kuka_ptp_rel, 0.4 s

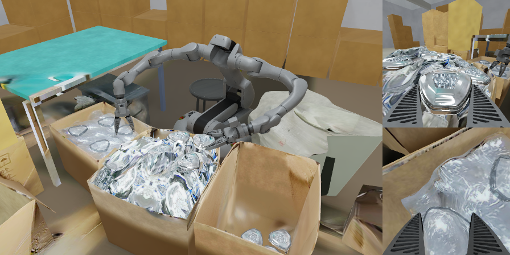R joints 11 -66 -72 -75 21 -29 62, 580 -378 387, 19 28 -94, 88 -48 3, 110. L joints 114 66 -40 -117 -61 -5 -26, 485 273 584, 76 -60 -25, -62 -79 -1, 115. Camera 1476 1079 1552, -61 -56 -56, -68 73 0

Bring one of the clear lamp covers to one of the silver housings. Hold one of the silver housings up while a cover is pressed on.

R: PTP_REL {A1 4.07, A2 -3.10, A3 1.62, A4 -7.40, A5 0.40, A6 -7.66, A7 3.39}
R: GRIP(98.3)
L: PTP_REL {A1 -0.46, A2 0.32, A3 0.13, A4 -3.02, A5 0.47, A6 0.29, A7 4.77}
L: GRIP(73.9)
